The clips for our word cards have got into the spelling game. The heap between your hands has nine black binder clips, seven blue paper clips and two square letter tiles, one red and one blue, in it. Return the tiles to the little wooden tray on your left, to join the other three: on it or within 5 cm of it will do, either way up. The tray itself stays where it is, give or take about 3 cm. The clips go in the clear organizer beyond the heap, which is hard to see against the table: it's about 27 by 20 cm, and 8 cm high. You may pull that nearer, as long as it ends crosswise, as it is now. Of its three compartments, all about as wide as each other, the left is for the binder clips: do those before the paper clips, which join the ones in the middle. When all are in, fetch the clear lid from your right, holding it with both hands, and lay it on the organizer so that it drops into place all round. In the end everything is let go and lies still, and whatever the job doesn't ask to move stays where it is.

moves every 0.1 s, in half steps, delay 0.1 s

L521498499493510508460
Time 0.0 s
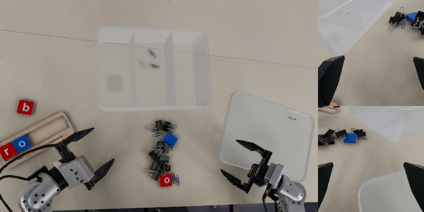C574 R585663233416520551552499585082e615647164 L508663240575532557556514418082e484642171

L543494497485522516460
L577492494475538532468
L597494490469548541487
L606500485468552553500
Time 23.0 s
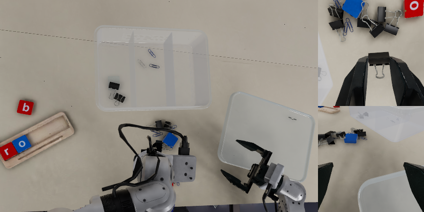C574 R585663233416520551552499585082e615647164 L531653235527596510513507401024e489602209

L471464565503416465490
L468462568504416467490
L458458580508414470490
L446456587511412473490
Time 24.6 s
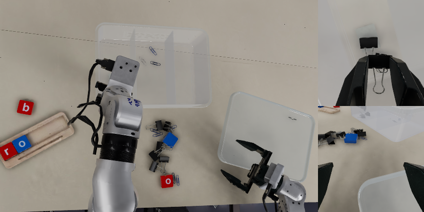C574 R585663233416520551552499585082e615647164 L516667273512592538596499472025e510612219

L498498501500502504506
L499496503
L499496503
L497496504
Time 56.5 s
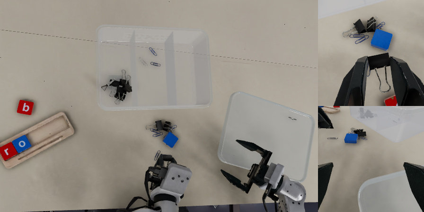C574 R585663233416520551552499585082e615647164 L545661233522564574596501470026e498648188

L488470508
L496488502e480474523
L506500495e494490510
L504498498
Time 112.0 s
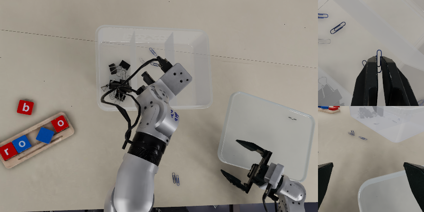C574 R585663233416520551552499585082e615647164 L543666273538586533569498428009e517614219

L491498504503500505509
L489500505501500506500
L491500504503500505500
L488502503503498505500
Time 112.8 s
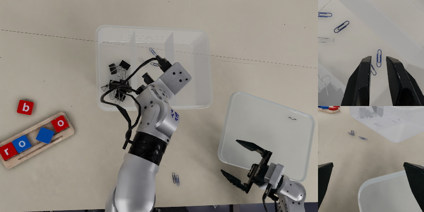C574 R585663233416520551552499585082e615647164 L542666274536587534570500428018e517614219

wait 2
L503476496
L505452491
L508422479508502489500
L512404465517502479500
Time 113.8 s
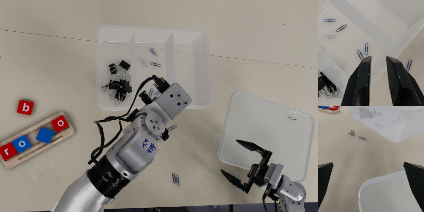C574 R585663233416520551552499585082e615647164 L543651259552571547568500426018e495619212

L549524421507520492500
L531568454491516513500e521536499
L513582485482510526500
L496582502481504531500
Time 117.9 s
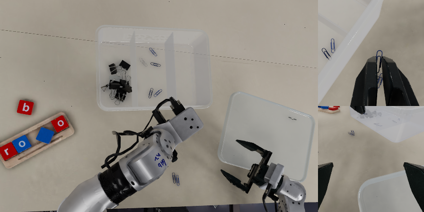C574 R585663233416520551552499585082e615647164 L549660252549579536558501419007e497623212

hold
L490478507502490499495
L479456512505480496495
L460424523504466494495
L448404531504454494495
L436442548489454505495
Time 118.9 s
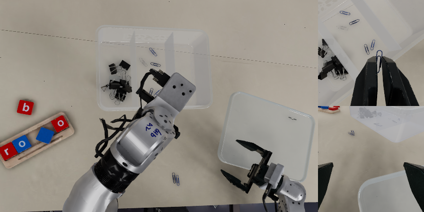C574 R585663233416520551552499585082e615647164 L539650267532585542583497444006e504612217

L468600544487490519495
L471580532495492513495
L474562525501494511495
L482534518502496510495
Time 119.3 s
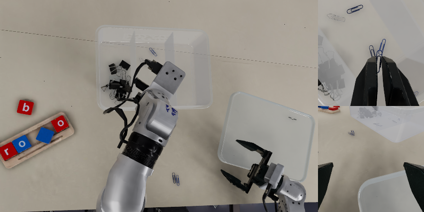C574 R585663233416520551552499585082e615647164 L538665272526589537585497447006e515613219

L489518510502498508495
L486506504502500508514
L486500504503500507513
L488500503502500508509
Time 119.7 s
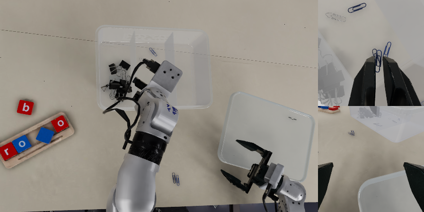C574 R585663233416520551552499585082e615647164 L538666273525589538585498447018e518614219

L487504502501500506500
L487504502501498506500
L487502502501500506500
L489504501
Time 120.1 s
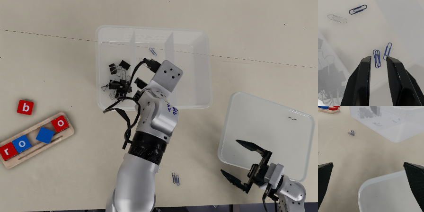C574 R585663233416520551552499585082e615647164 L537666273524589538585499447018e518613219

L491504500
hold
hold
hold
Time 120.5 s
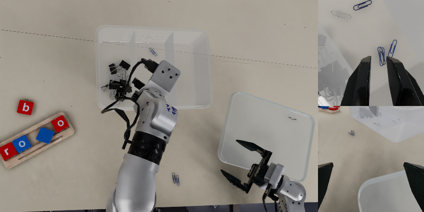C574 R585663233416520551552499585082e615647164 L536667273523590538585501448018e516613219

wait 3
L505474496
L506448490
L511418473515502489500
L513402456527502478500
L528408434524536484500
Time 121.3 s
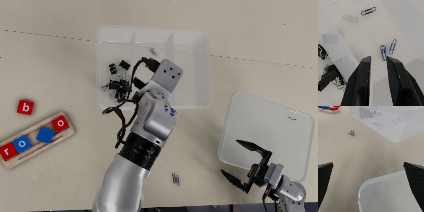C574 R585663233416520551552499585082e615647164 L532657271521586546587504451018e508611218

L547418422514570498500
L529458426499584521500
L514492431488586535500
L505514440481582544500
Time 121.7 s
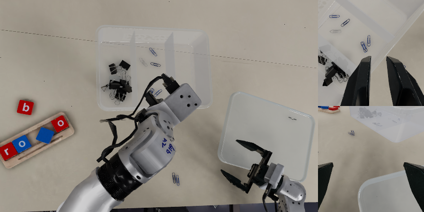C574 R585663233416520551552499585082e615647164 L540645259537587534555510417018e499606215

L497524446480580547500
L494534454481576553500
L493538461485574558500
L492546473491568564500
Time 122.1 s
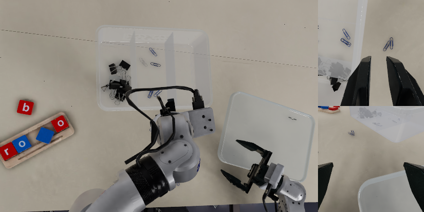C574 R585663233416520551552499585082e615647164 L542649250518598510505509401018e506598217

L487552482498564565500
L488560493506560568500
L486562502514556571500
L489554510516544561500
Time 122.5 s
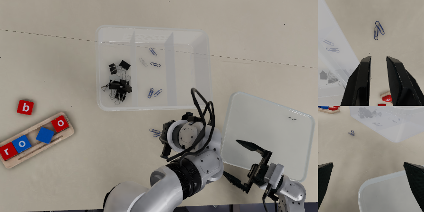C574 R585663233416520551552499585082e615647164 L542660246480597511461503408018e519598219

L484542518519530549500
L486522518513512527500
L489512510505502511500
L492502506
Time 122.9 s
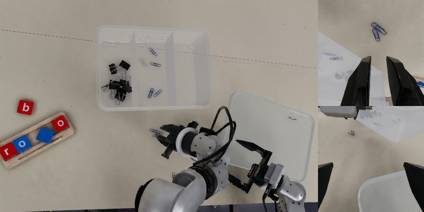C574 R585663233416520551552499585082e615647164 L541665247462590523448500415018e528602218

L496504502
L498504501
L498504501
hold
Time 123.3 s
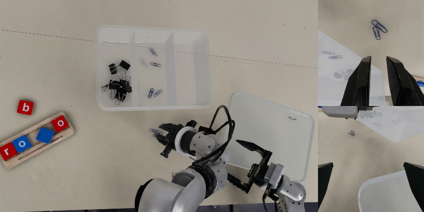C574 R585663233416520551552499585082e615647164 L540666247462590522448499414018e528602218

hold
hold
hold
L497526504503502501500
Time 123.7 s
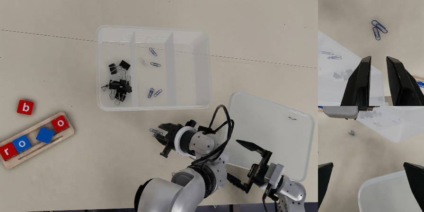C574 R585663233416520551552499585082e615647164 L540666247462590522449500414018e528604218

L493552508
L494560510
L497550508504504503500
L501528506
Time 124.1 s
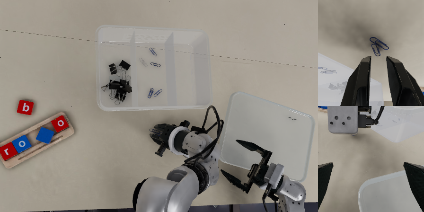C574 R585663233416520551552499585082e615647164 L539675248462590523449500414018e529609218

L500514504
L498514496498504501482
L498514492496504502482
L500514491496504500494
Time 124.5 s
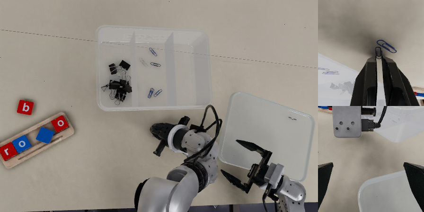C574 R585663233416520551552499585082e615647164 L539675250461589525450502414006e529610218

L502514490496504500495
L502514490496504500495
L500514491496504500495
L502494490496504500495
L502476490496504500495
L501446493
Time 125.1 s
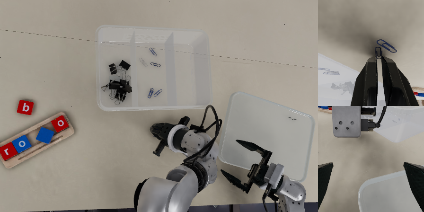C574 R585663233416520551552499585082e615647164 L539672250462589526447502415006e529607218

L500428500
L501436502
L501452502494502501495
L502474499
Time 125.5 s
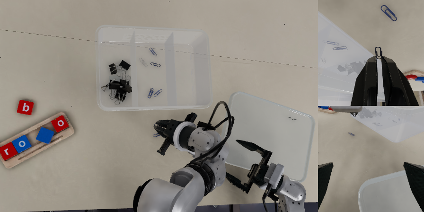C574 R585663233416520551552499585082e615647164 L539662251461589526448502415006e527600218

L501490497
hold
hold
hold
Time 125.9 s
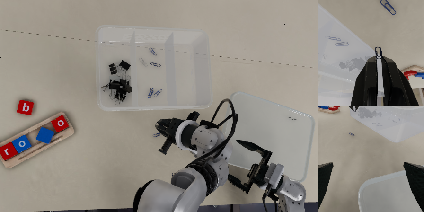C574 R585663233416520551552499585082e615647164 L539660251461589525447501415006e526598218

L499492498498486490495
L496484500497474479495
L498472501495454462495
L504466500494442454495
L510464502492436446495
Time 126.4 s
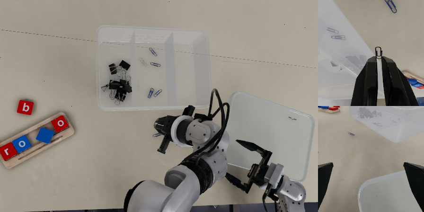C574 R585663233416520551552499585082e615647164 L537656252473595515470506405006e521597218

L512464501493434443495
L511466504497434442495
L512464507499436441495
L513468514502438439495
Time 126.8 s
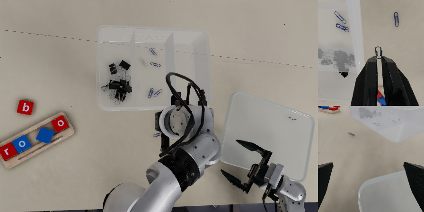C574 R585663233416520551552499585082e615647164 L537649254506599508518507402006e511597218

L514468520508440437495
L513480536515442438495
L514486549522444439495
L514518562517452461495
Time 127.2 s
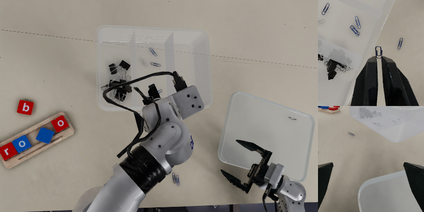C574 R585663233416520551552499585082e615647164 L536648259532592522551502414006e505601217

L512540572508458480495e538550515
L510558564502472495495
L494566554502480504495
L491558537502490504495
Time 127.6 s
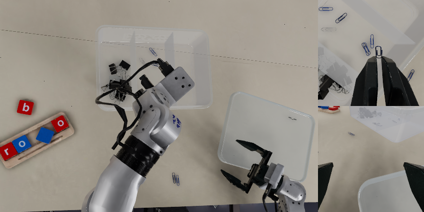C574 R585663233416520551552499585082e615647164 L538658270534589530568499427006e510609219

L495554522
L502532513
L512514506
L512502503502502504514
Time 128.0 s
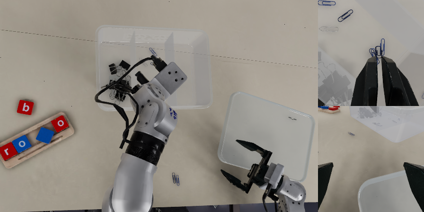C574 R585663233416520551552499585082e615647164 L539665272533589530570499428006e516613219

L508498503504504503513
L505496502504504503509
L505496502
L504500500
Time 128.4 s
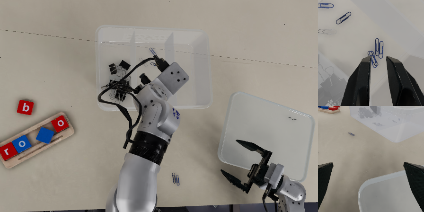C574 R585663233416520551552499585082e615647164 L540665272532589531569500428018e518613219

hold
L504498500
hold
hold
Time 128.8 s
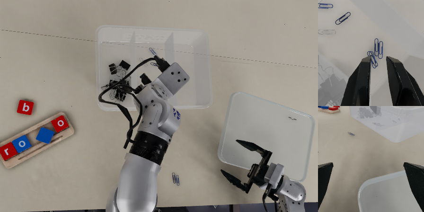C574 R585663233416520551552499585082e615647164 L540665272532590531569500428018e518613219

hold
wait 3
L501478497
L504456494
L506428480509500487500
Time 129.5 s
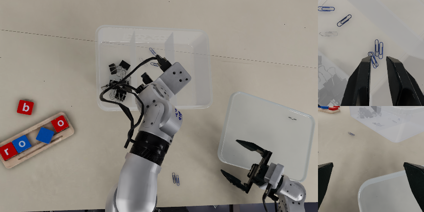C574 R585663233416520551552499585082e615647164 L539661273531590532568503427018e513612219

L510414464518500474500
L519420427527512459500
L537434396533528449500
L531460383530540455500
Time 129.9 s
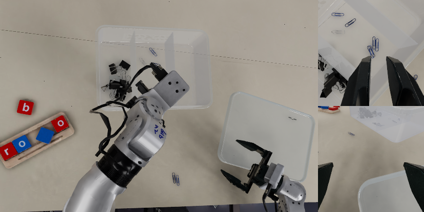C574 R585663233416520551552499585082e615647164 L536653262545579542568500426018e496613213

L533476383525548464500
L526524410507548492500
L517564437493544514500
L506578475489528527500
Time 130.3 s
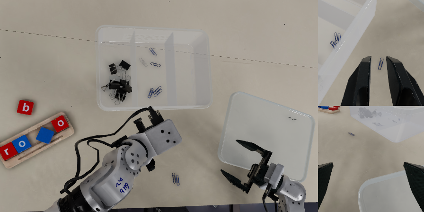C574 R585663233416520551552499585082e615647164 L541656246562572531544500410018e484619203

L494576492485516529500
L490546502492504520500
L487524502495498509500
L491506500
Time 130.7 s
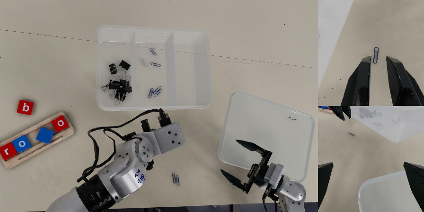C574 R585663233416520551552499585082e615647164 L541665245554581523537501407018e488620207

hold
hold
hold
hold
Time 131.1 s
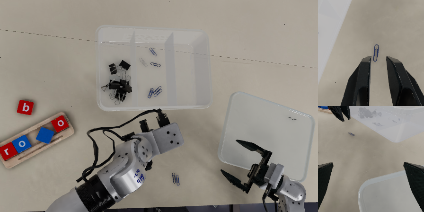C574 R585663233416520551552499585082e615647164 L540665244554581522538500407018e488620206

hold
hold
hold
hold
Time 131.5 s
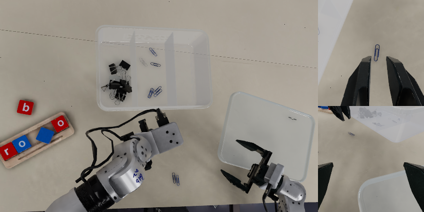C574 R585663233416520551552499585082e615647164 L540665245554581523538500408018e488621206

L508528503
L514554507
L512564506
L504558505
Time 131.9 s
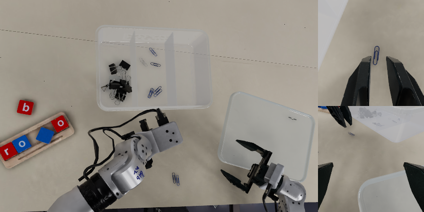C574 R585663233416520551552499585082e615647164 L542672245555581522539499408018e489623206

L502534504
L503516501
L497514495497502504483
L498514492495502504483
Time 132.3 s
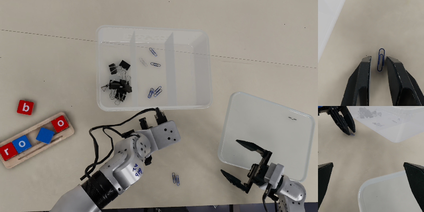C574 R585663233416520551552499585082e615647164 L543674246556579523538500408007e491626206

L497514493496500506495
L496512491496500506495
L496512491495500504495
L496492491
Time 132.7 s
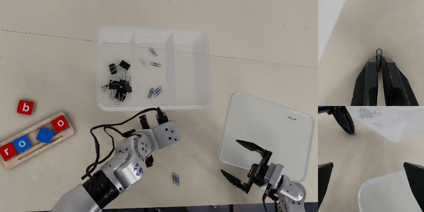C574 R585663233416520551552499585082e615647164 L543674247556580524538501407006e491625207

L496472491
L496444495
L506416508
L508418516502502495495
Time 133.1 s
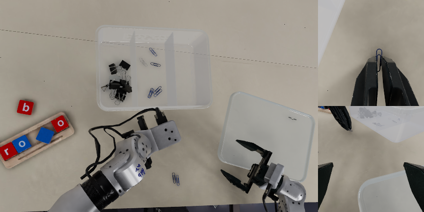C574 R585663233416520551552499585082e615647164 L541666247552582523539501408006e490621208

L506434517
L505460511
L505476506
L506486504
